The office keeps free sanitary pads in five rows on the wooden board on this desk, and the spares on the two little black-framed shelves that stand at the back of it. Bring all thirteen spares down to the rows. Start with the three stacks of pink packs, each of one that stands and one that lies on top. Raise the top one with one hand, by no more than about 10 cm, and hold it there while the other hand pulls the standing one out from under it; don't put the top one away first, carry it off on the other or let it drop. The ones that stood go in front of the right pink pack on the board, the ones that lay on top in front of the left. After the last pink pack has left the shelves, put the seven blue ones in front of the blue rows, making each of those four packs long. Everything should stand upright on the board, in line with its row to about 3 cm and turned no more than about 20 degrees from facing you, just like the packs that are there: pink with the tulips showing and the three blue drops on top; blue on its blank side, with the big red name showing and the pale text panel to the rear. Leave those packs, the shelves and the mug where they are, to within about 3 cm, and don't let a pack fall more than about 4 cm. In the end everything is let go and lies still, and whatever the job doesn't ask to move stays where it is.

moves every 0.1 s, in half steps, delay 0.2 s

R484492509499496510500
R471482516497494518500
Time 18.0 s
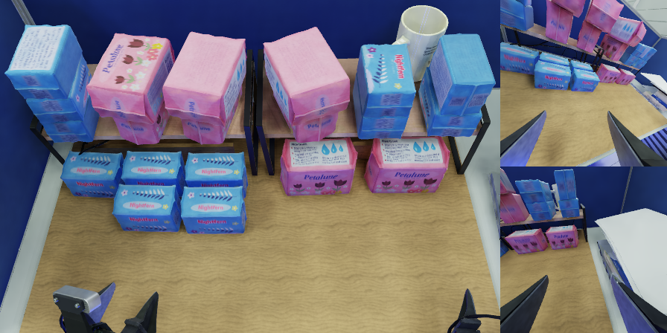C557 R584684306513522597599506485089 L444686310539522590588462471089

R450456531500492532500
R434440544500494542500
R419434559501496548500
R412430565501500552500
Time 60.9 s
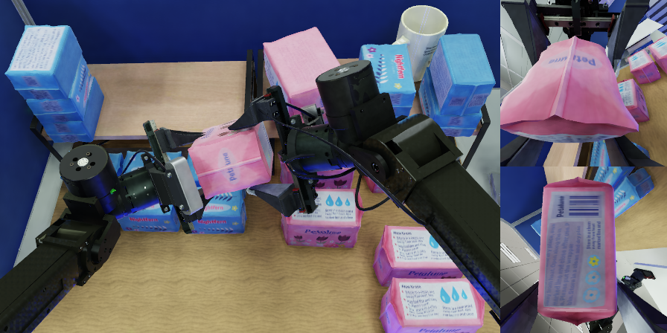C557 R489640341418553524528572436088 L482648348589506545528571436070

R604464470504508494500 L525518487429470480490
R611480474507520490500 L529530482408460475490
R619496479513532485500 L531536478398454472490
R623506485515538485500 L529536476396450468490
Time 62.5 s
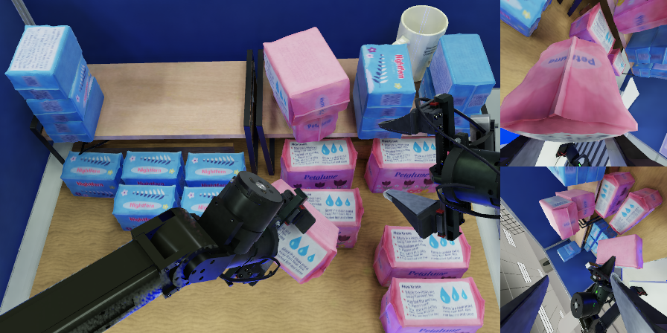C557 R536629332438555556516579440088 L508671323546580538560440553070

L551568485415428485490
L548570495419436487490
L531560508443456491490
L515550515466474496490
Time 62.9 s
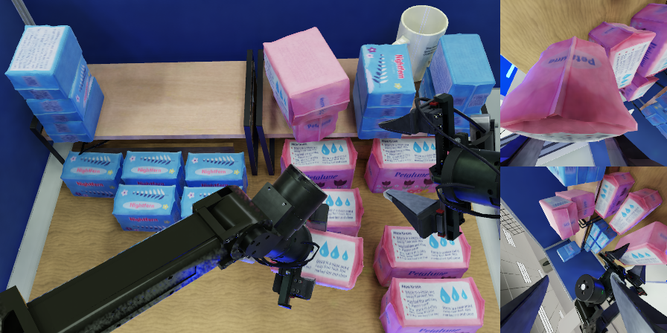C557 R536630332438555556516578440088 L519682320545588513519476595070

L507542516484490499490
L505544516492498498490
L502540508
L500538500
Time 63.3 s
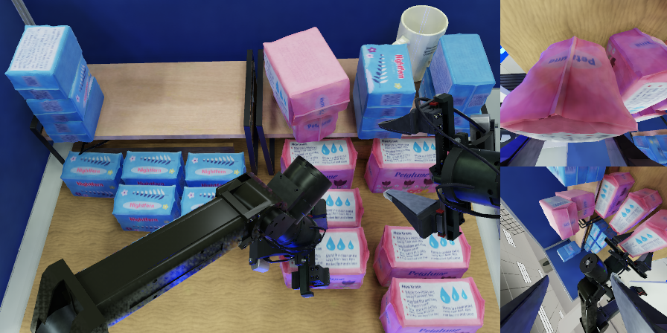C557 R536630332438555556516578440088 L522691324546589504502494600070

L500530492
L500522492
L500516492496502502520
L497512490496502502520
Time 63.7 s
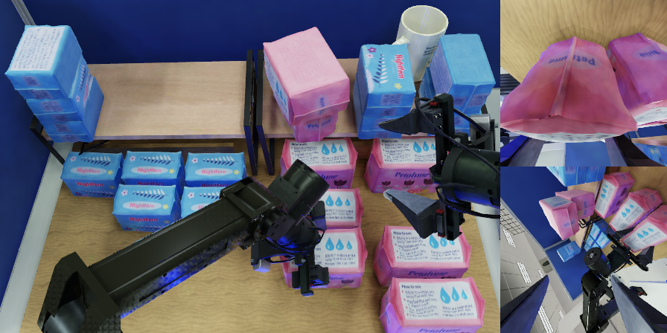C557 R536630332438555556516578440088 L522696326547588504502494600070

L497510490496502502515
L495512488494502502500
L495512488494502502500
L495512488494502504500
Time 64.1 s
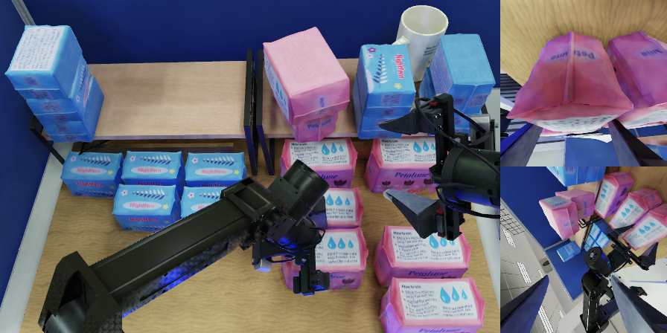C557 R536630332438555556516578440088 L522697327547588505502494600088

L493510490
L496508492
L498504496
L500504496
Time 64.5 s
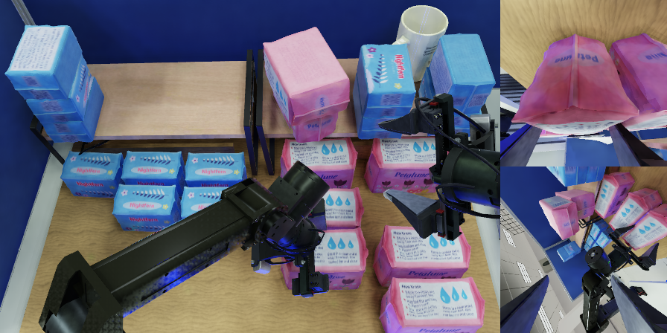C557 R536630332438555556516578440088 L522697326547588503502495600088

hold
hold
hold
hold
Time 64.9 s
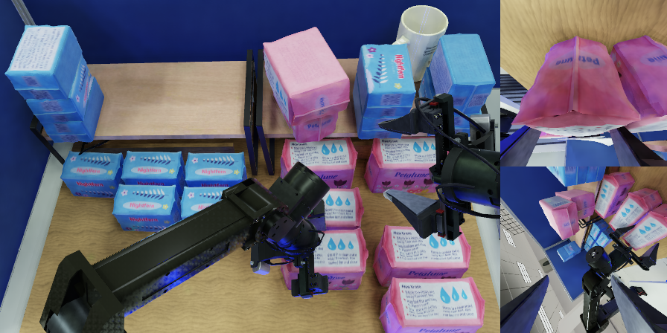C557 R536630332438555556516578440088 L522698325546589502502496600088

L488474497
L474448497
L460424500504498498500
L456412505508498498500
L465424520526496501500
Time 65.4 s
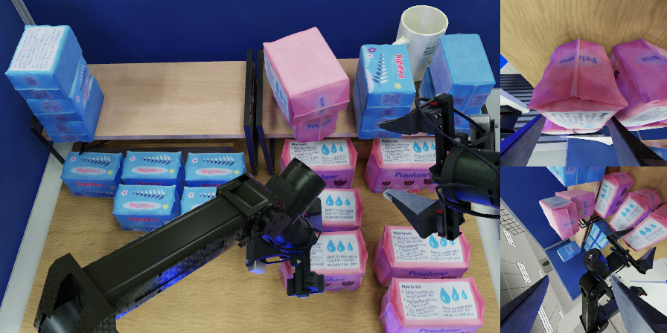C557 R536630332438555556516578440088 L519693324545589502503497600088

L472436540546494503500
L477440561568488506500
L484436577582486505500
L487428583588484505500
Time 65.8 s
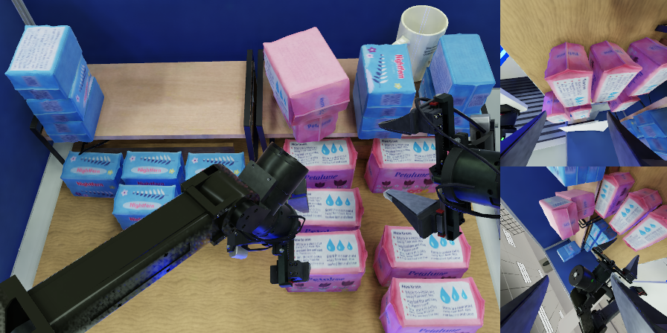C557 R536630332438555556516578440088 L513680328545587519501478598088

L485424585590480505500
L483418581591478507500
L480414577591476507500
L478412567585476507500
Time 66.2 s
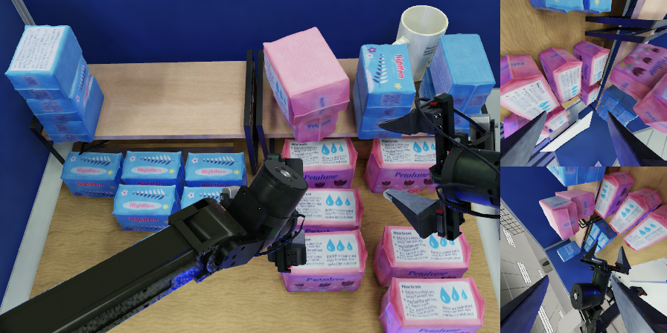C557 R536630332438555556516578440088 L511670340538567563497432574088

L477410557578474506500
L477412545568474506500
L474422538562474506500
L476438527548478505500
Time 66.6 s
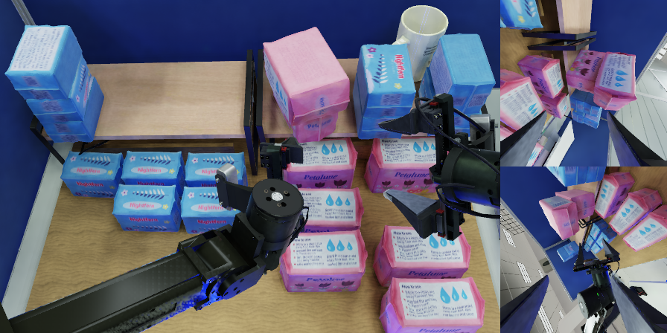C557 R536630332438555556516578440088 L509658351526530592496405532088

L477448519538482502500
L483464511522488499500
L486480505510492499500
L488490503504494500500
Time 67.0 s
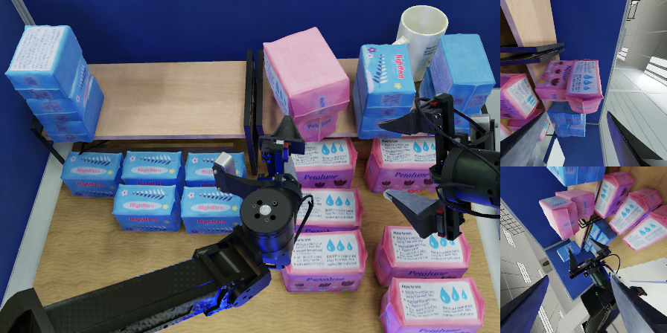C557 R536630332438555556516578440088 L507650355516506598497400506088

L488492503504494498500
L488492503504494496500
L490492503504496498500
L492496502
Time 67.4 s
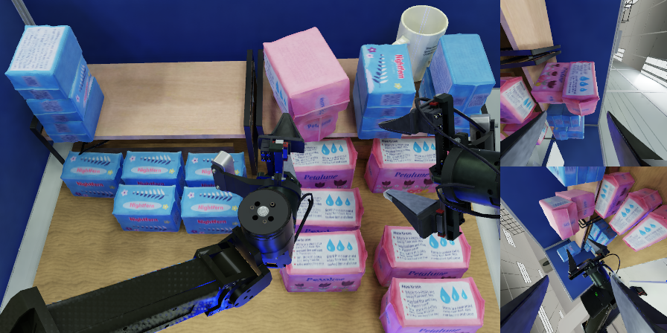C557 R536630332438555556516578440088 L506648356515503599498400503088

L494498502
hold
hold
hold
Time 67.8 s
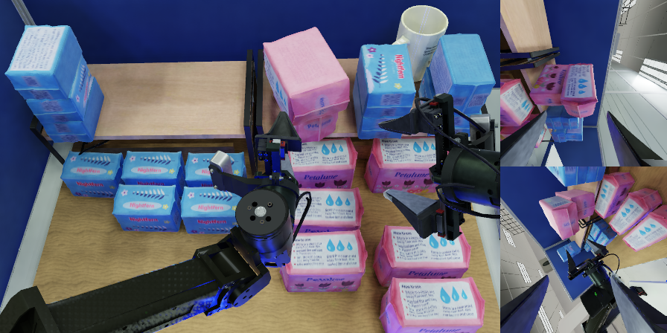C557 R536630332438555556516578440088 L505648356513501599497400501088

hold
L501502524500506498500
L503504550500510498500
L512504565500512500500
L518504567498508500500
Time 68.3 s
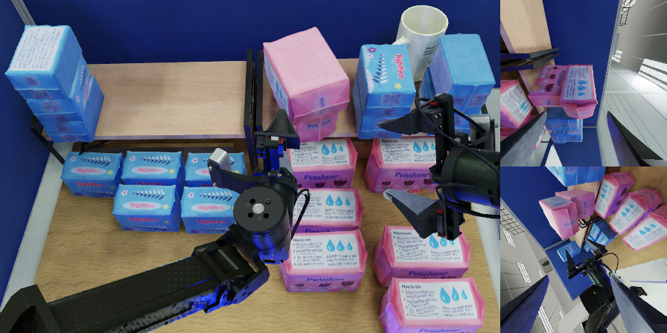C557 R536630332438555556516578440088 L504648359514500599497400501088

L521502557498506500500
L517502549
L516502537
L514502529
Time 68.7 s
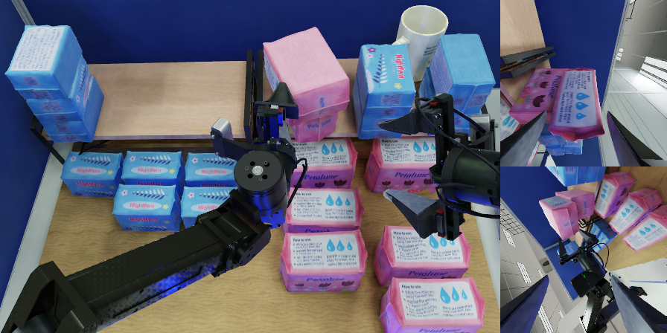C557 R536630332438555556516578440088 L506648372516500599497400501088

L511502519
L509502514
L506502506500504498460
L506502502500504498460
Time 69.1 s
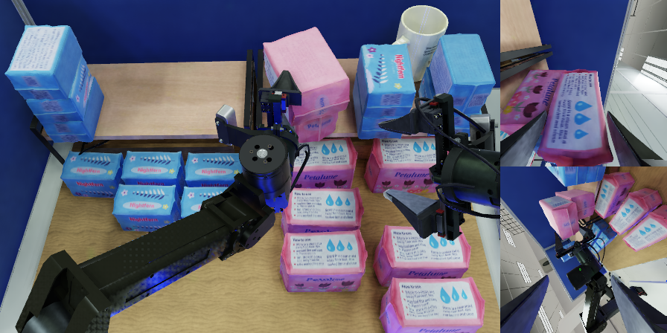C557 R536630332438555556516578440088 L507648377517501599498400501088

L506502500500504498460
L506502500500502500460
L506502500500502500460
L506502500500502500460
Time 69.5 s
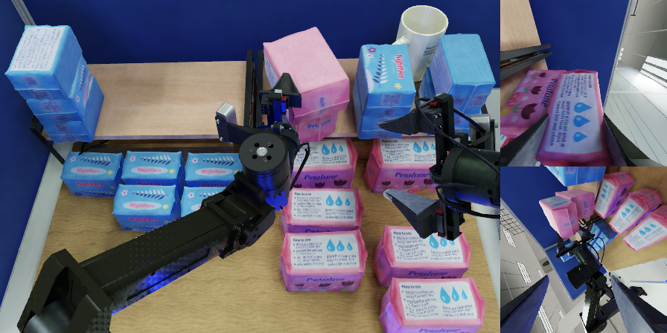C557 R536630332438555556516578440088 L507648377517500599497400501071

L504502500
R495520522517496483500 L504502500
R491540545534494466500 L504502500
R484562575557490443500 L504478500
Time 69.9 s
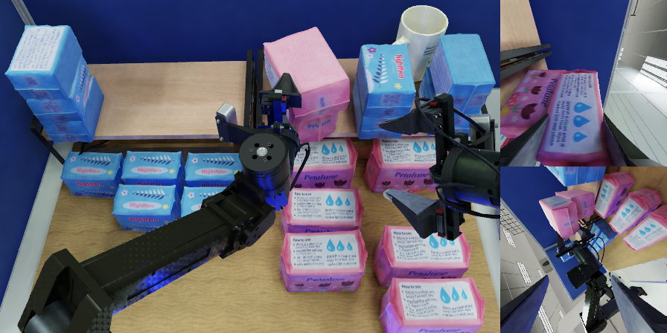C557 R536630333439555556517579441088 L507648377517500599497400501070

R481570595574486428500 L502452500
R480572603581486417500 L498418498
R480566603585488413500 L494388494
R479556595583490413500 L490382493506498494490
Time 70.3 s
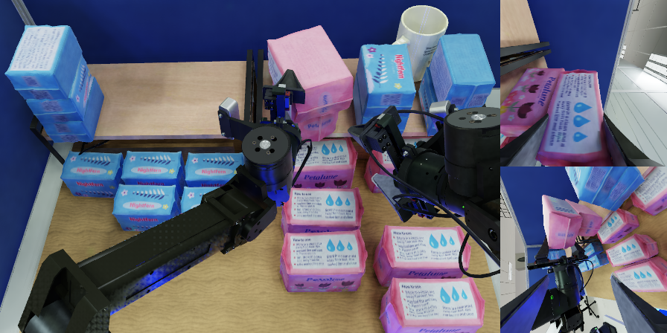C557 R532644345454555570552581471088 L509646378519503598500400504070

R479550587579494415500 L488398493504498494490
R478540575576496422500 L490444497
R480536565570498424500 L490470497
R485522547559500439500 L492480496
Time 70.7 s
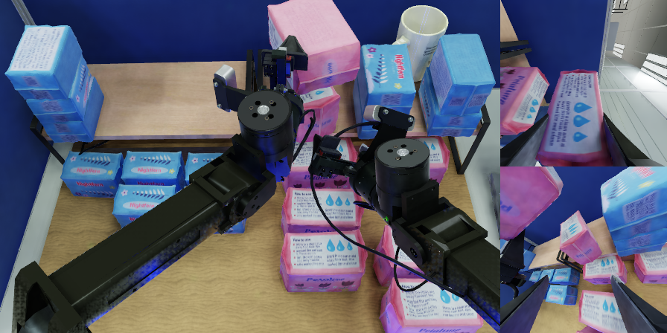C557 R526659362472537589589544509088 L509629378519503598499400503070

R488512533547502451500 L492476496506498496490
R495496516531502474500 L490472497506498494490
R500488506516500491500 L492472496506498494490
R502486502506500500500 L490474497506496494490
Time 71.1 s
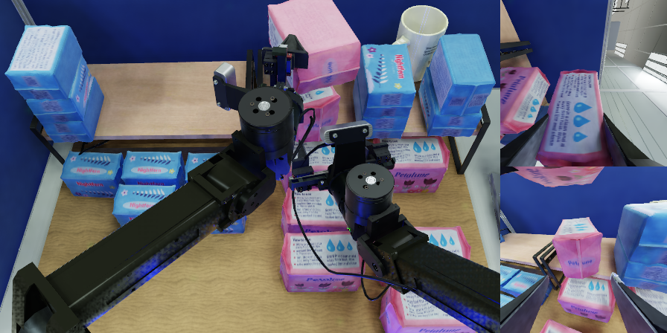C557 R522667370480516597598504519088 L509630378519504598500400504070

R500492500 L492478496506498496490
R500494500 L494488498
R500494500 L498496500
R500494500
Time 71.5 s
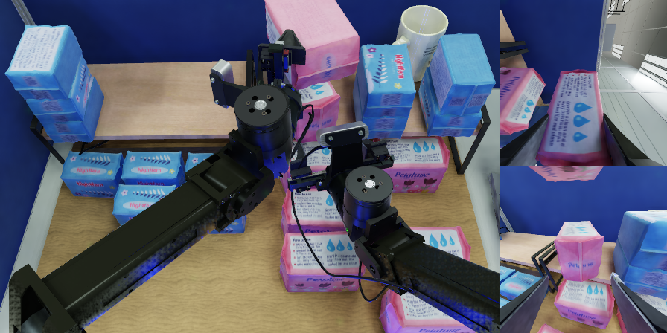C557 R522666370481513597598500520088 L508626377519501598497400502070

R500494500 L500504500
R500494500 L500504500
R500494500 L498504500
R500496500
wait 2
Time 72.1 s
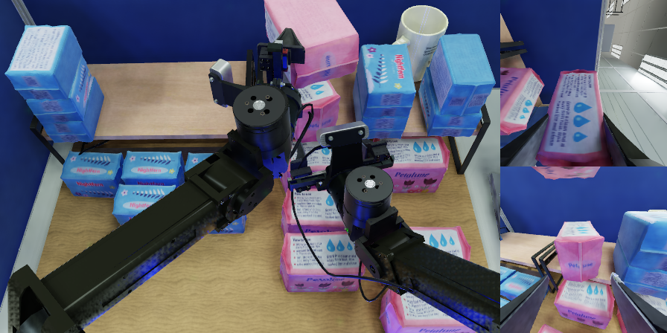C557 R522666370481513597598500520088 L508626377519501598497400501070

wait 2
R495500514494500498500
R490502531488500497500
R488516543486500497500
R487532545486500497500
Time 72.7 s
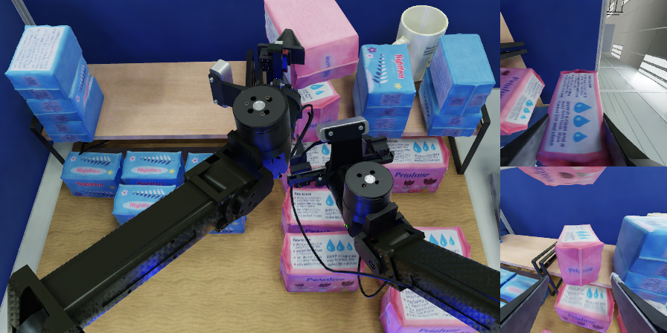C557 R522664371481512597598500519088 L508626377519501598498400501070

R488532543490500497500
R490524539
R492520529
R495520522
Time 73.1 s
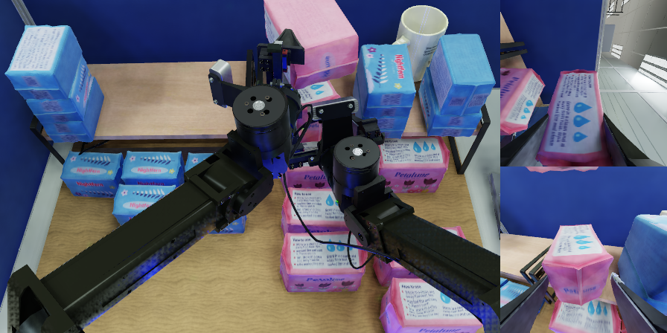C557 R519665381481517597598500519088 L508626377519501598498400502070

R497518514
R497516510
R496514506498500498460
R498514502498500498460
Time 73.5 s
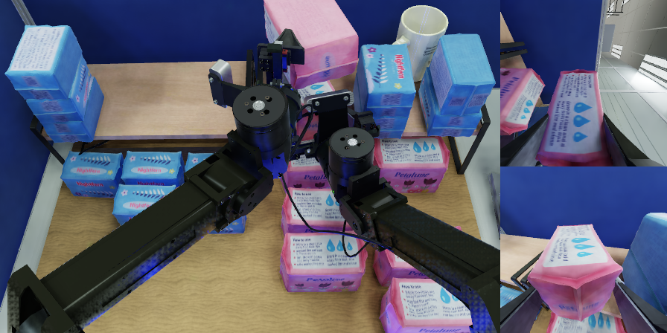C557 R518666385481518597598500519088 L508626377519501598498400501070

R500514500498500498460
R500514500496500498460
R500514500496500500460
R500514500496500498460
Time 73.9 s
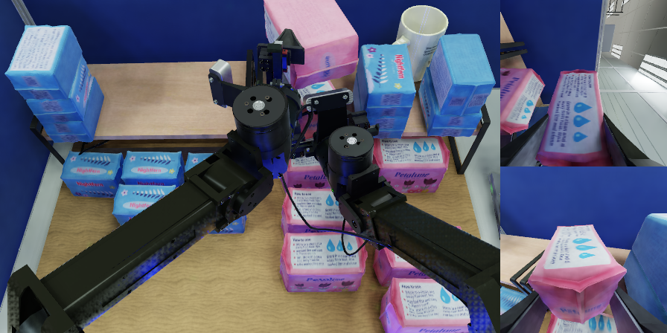C557 R518666385481517597598500519070 L508626377519501598498400501070

R500514500498500498460
R500514500
R500512500
R500512500
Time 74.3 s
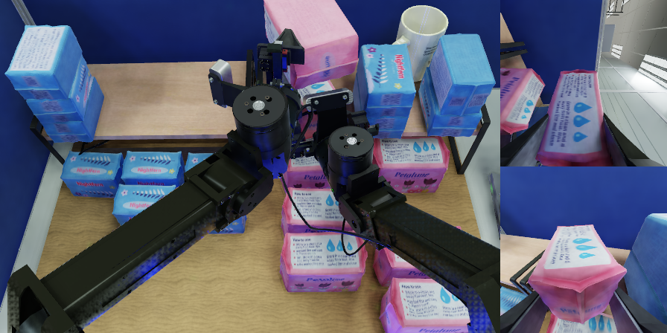C557 R518666385481517597598500519069 L508626377519501598497400501070

R500512500
R500510500
R500510500
R500510498
R502510498
R502510500
R500508500
R500508498
R500508498
R502508500
R502508500
R500506498
R500506498
R500506498
R500506500
R502506500
R500506500
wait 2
R510494471
R519486445
R529488414
R536488394
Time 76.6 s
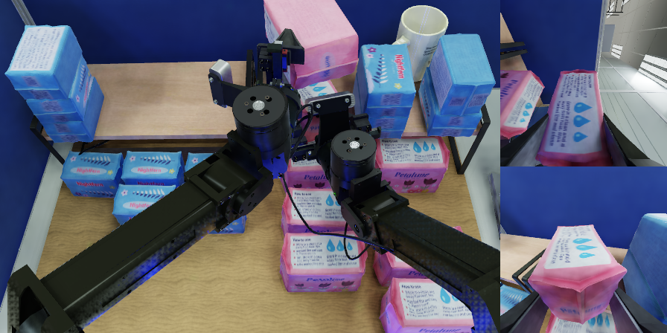C557 R519666382481517597598500519069 L508626377519501598497400501070

R516484401
R495476416508500504490
R447470419517494509490
R411460417523490513490
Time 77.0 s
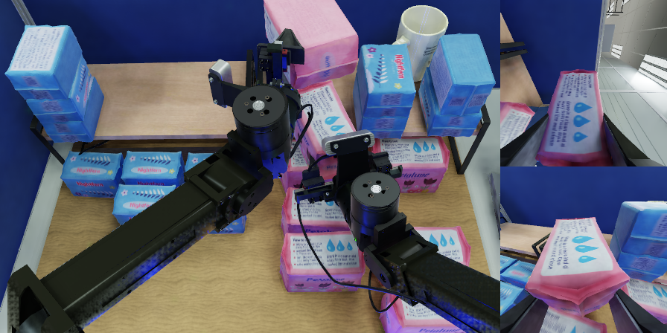C557 R524669363481523596598498520069 L508626377519501598497400501070

R385464418523484517490
R384462427523486523490
R392460428524490531490
R393462424520490533490
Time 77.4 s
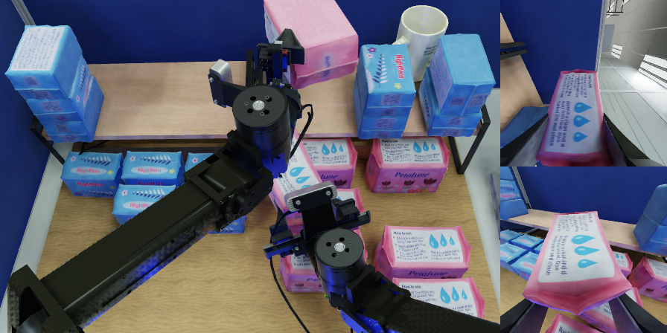C557 R507678344473525593595495529069 L508626377519501598497400501070

R405472413516492533490
R421476406516496531490
R455490416513504525490 L501500474
R482508429509508518490 L503502446
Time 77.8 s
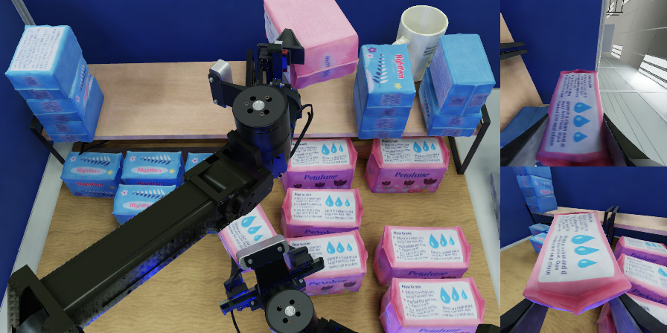C557 R488686326464522590593497538069 L508626377519501598497400501070

R497514456507510516490 L496500434500500508490
R501508476509510518490 L486502439501502518490
R494494496511508523490 L457516446503504548490
R488488505512506527490 L439528445506510574490
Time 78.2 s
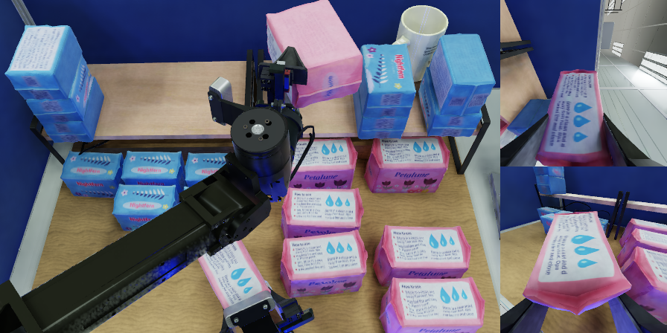C557 R486700312466526590592491537069 L508627368521502598501400502070

R486490507509502524490 L422540438510516598490
R486498505505500518490 L414550435510520612490
R484500501503496512490 L406560433513522619490
R484500499500494508490 L404564431515524623490
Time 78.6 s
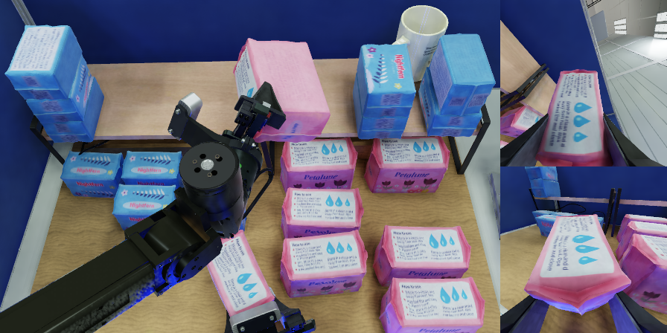C557 R487702312469519593595497532069 L493631355525508596546411495070

R484498497500492504521 L402568432517524623490
R484496497500492504521 L402570430517526623490
R484494497500492504516 L400574430517526623490
R484462505507498516500 L400576430519526623490
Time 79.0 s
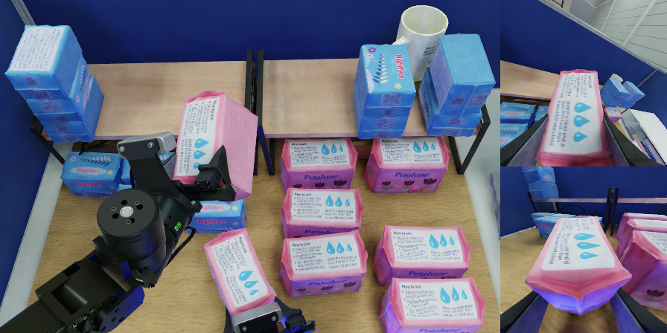C557 R487706312469520593595497532079 L473640341529519594592467478070

R482456505509500520500 L404576431519526621490
R488460505507500518500 L406574431517524619490
R492472502505502512500 L425564444514520599490
R496486502502500506500 L441554455511516582490
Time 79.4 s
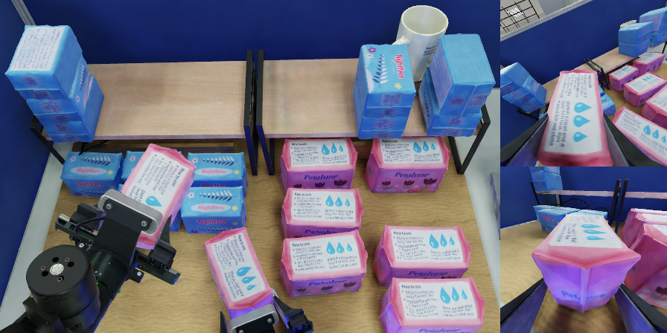C557 R486706311467520592594497534088 L453651327526527593585540465070

R498494500 L473536478503512548490
R500496500 L494520492497506522490
L502512502496502508490
L500510502
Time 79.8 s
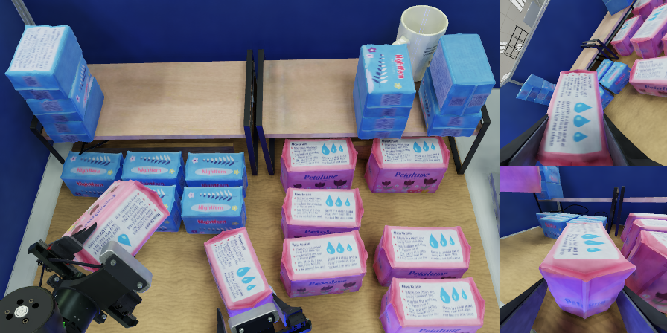C557 R485704312466518593594500534088 L443657319521529593557574464070

L500510502
L500510502
L498508502
L498504502
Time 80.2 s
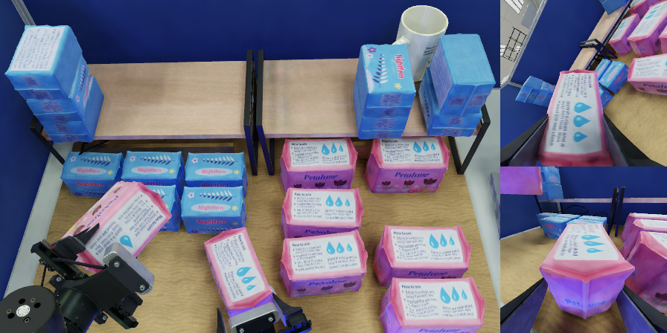C557 R485703312466517593594500534088 L444658319522530593555575463070

hold
hold
hold
hold
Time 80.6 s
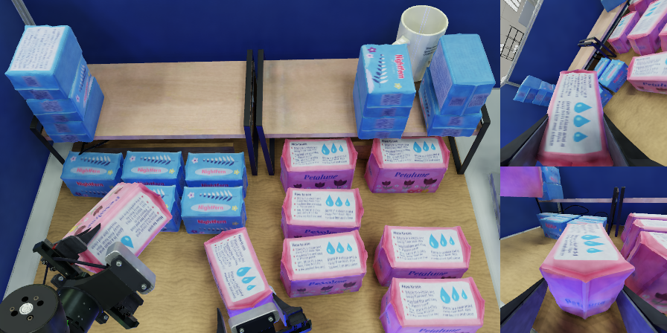C557 R485703312466517592594500534088 L444659319521531593555575462070

hold
R500500502494500498500
R498498504488500495500
R498500506477500491500
R498502506469500488500
R500506506465500484500
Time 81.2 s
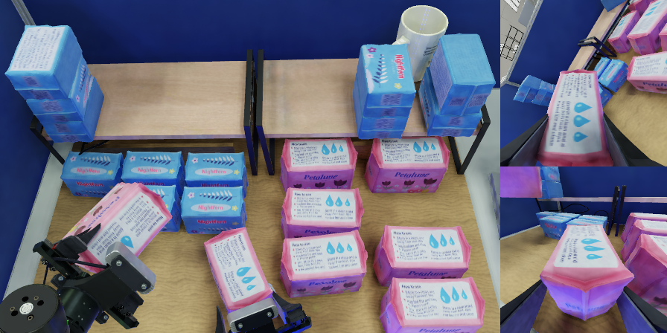C557 R485702312466520592594500535088 L444659319521531593555575462070

R502508506463500482500
R502508508459500480500
R502506508457500480500
R503506510453498479500
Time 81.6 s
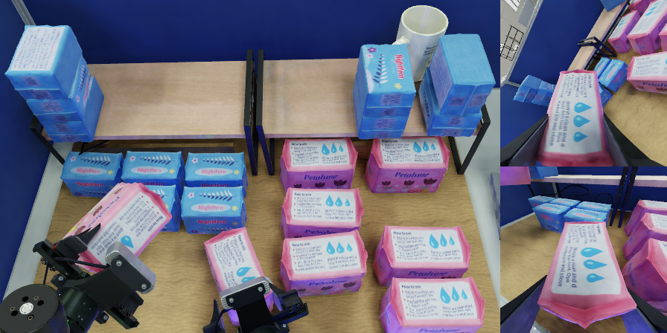C557 R484701314468540586594500535088 L444659319521531593555575462070

R503506512451498477500
R503504516449498477500
R505510518446500473500
R505518514444498471500
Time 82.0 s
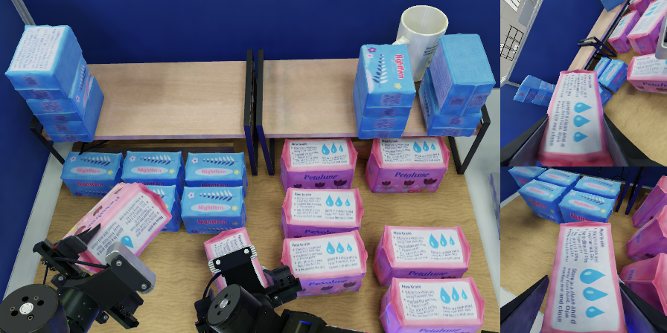C557 R482698319474568569593500536088 L444659319521531593555575462070

R507520512442498473500
R509520510446498475500
R510518505453498477500
R510516497463498480500
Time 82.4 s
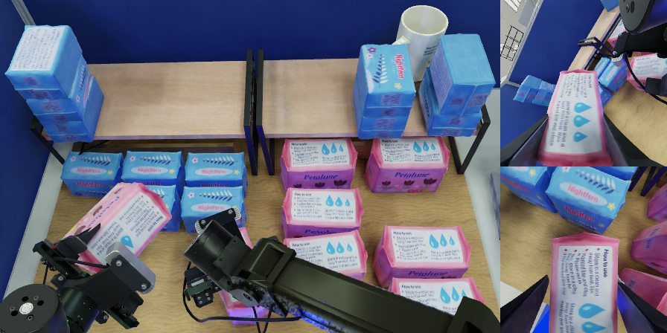C557 R480699325484589542593500536088 L444659319521531593555575462070

R512514493471498484500
R512510491481498487500
R512506491490500493500
R508504492496500494500
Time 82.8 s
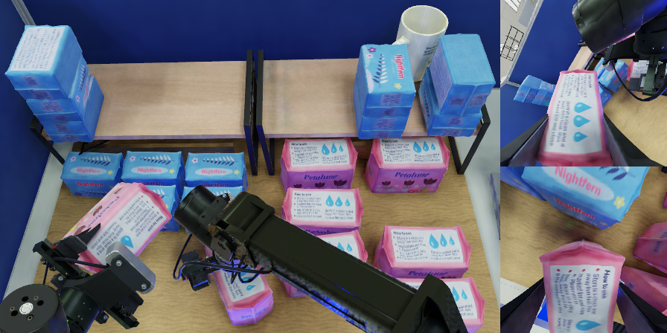C557 R480701327492597523593500537088 L444659319521531593555575462070

R504504496
R506504496
R506506496
R504504498
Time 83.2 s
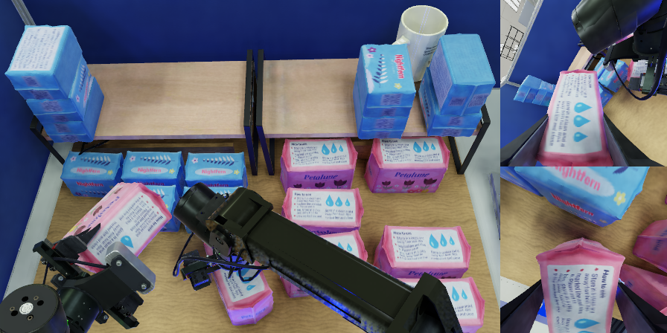C557 R481701327493598520593499537088 L444659319521531593555575462070

R502502498
hold
hold
hold
